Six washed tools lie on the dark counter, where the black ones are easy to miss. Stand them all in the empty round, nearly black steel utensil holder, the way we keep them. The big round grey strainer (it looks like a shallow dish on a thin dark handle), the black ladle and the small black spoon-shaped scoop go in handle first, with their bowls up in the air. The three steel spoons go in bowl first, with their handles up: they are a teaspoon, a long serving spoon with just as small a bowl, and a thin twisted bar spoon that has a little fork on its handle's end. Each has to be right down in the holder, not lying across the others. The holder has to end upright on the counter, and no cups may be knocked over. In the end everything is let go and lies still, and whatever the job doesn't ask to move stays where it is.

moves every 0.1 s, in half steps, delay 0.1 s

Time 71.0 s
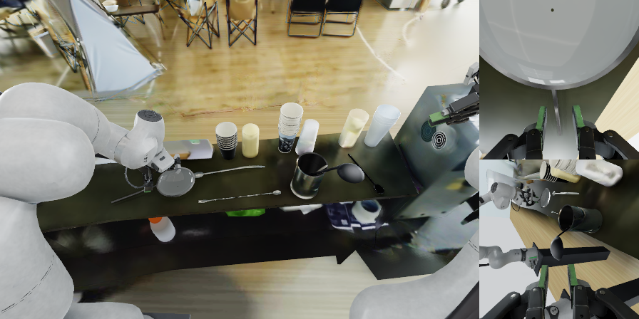C552 R639625378412548499546585526028e622581295 L408704373469595489527498404036e424559295

L505524508506494499500
L503522508506494499500
L503522508504494498500
L503520508504494500500
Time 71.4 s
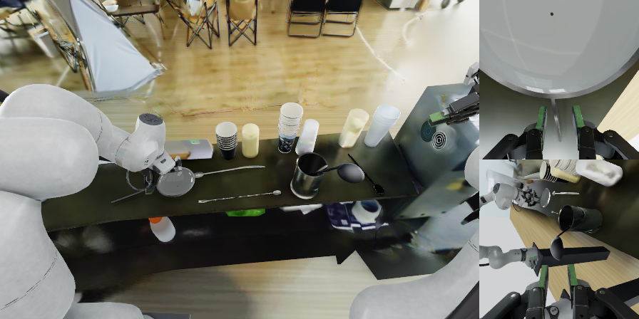C552 R639625378412548499546585526028e622581295 L408707372470595490527498404036e424560297

L505518508504494500500
L505512510506496501500
L505508512506496501500
L505506510506494501500
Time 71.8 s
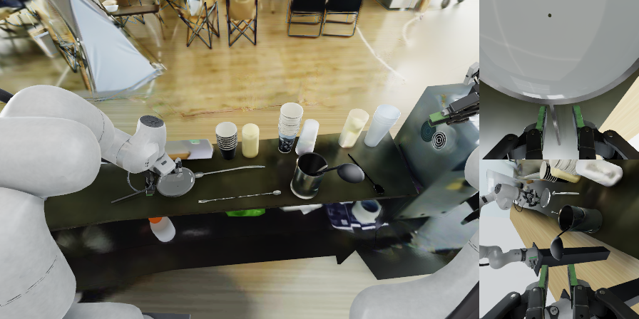C552 R639625378412548499546585526028e622581295 L408709372469595489526498404036e424561298

L505504510506494501500
L505504510506494499500
L503504510506494499500
L503504510504494498500
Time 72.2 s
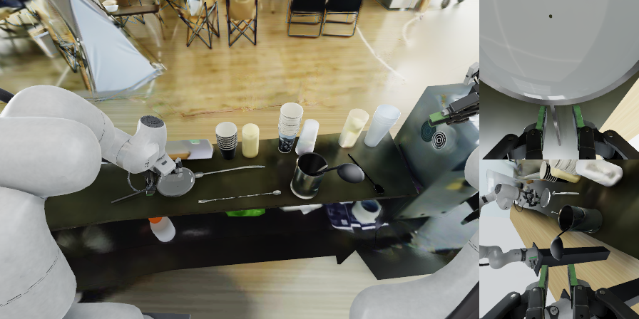C552 R639625378412548499546585526028e622581295 L408709372469595490527498404036e424561298

L503504508504494498500
L505504508504494498500
L505504508504494498500
L505504508504494498500
L505504508504494498500
L505504508504494498500
L505506506504496498500
L504506504
L502504502
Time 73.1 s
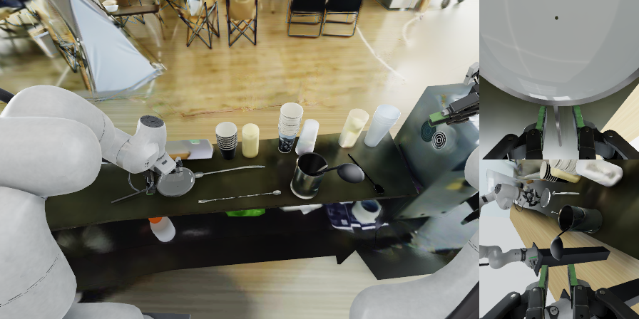C552 R639625378412548499546585526028e622581295 L408709373470595491528500404036e424561298

hold
hold
hold
L500500500500498500464
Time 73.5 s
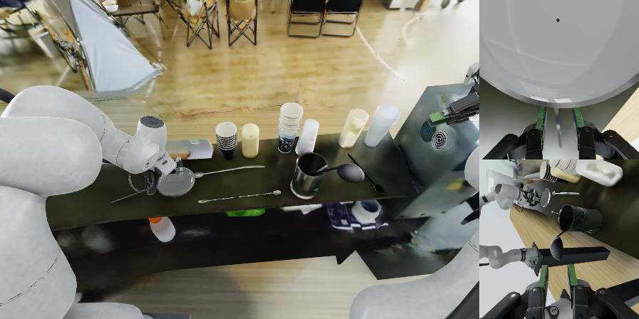C552 R639625378412548499546585526028e622581295 L409709374470595491528500404036e424562299

L500500500500498500464
L500500500500500500467
L500500500500500500478
L500500500500500500488
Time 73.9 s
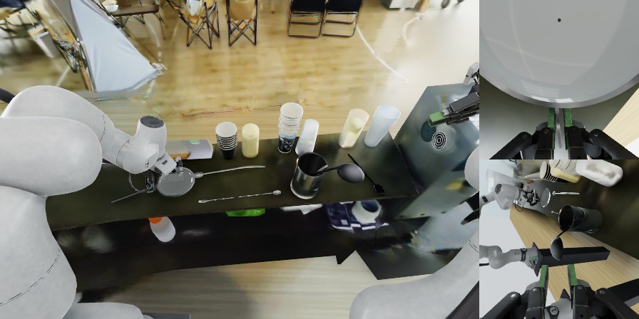C552 R639625378412548499546585526028e622581295 L409709374470595491529500404007e424562299

L500500500500500500494
L500500500500500500494
L500500500500500500494
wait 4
L522458502
L544416504
L580386503500500496494
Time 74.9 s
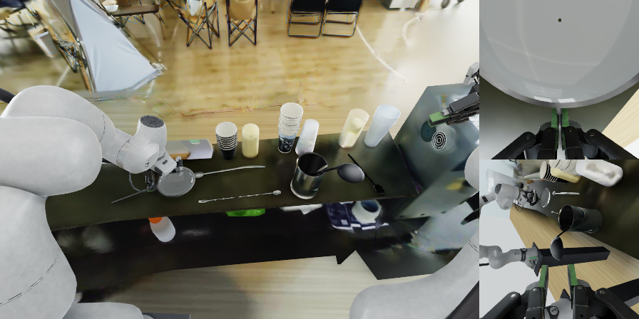C552 R639625378412548499546585526028e622581295 L410708375470595492528501404007e425560297

L607366495499500492494
L626366487500500482494
L636374480498504476494
L622396476498506474494
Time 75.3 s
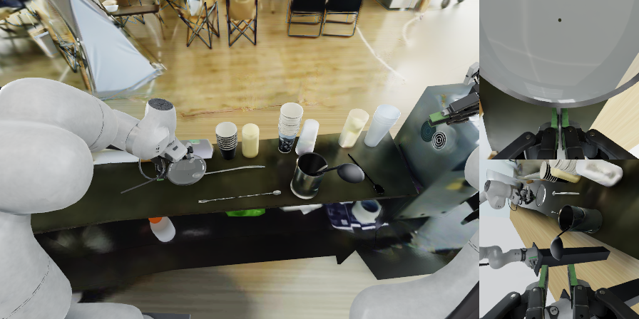C552 R639625378412548499546585526028e622581295 L427691378476597495530502405007e427556289

L604416477498506476494
L592430476496506478494
L568450476495506484494
L570452478495506484494
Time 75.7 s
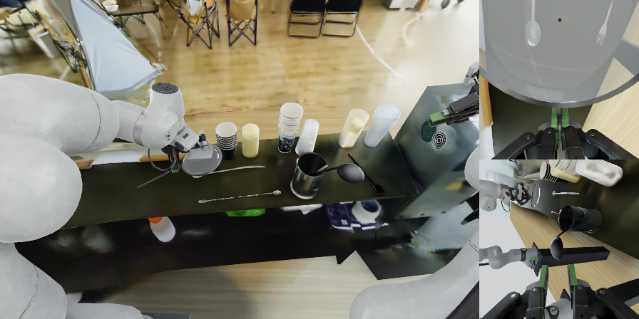C552 R639625378412548499546585526028e622581295 L442681377486599497529501404007e429552282

L578450481496506482494
L590444482496506480494
L576448482495506484494
L578446483497508484494
